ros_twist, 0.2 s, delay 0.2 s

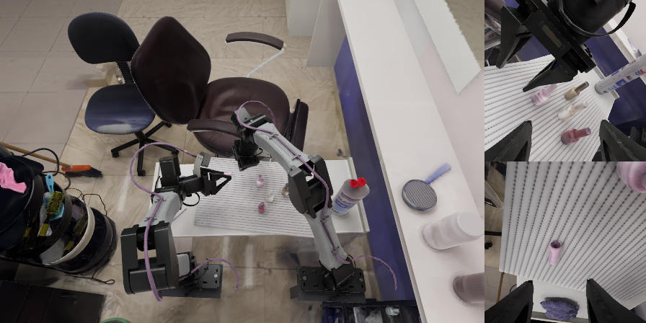R 380 74 100, -5 28 -96, -94 -33 -5, 39. L 297 125 166, 41 -85 -32, -56 -51 65, 51. Camera -82 35 974, 47 3 -88, 3 -100 -2

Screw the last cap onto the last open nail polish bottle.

right_twist: {linear: {x: -0.005, y: 0.014, z: -0.038}, angular: {x: 0.02, y: 0.02, z: -0.01}}
right_gripper: {position: 0.038}
left_twist: {linear: {x: -0.003, y: 0.001, z: 0.001}, angular: {x: 0.00, y: 0.00, z: 0.00}}
left_gripper: {position: 0.052}
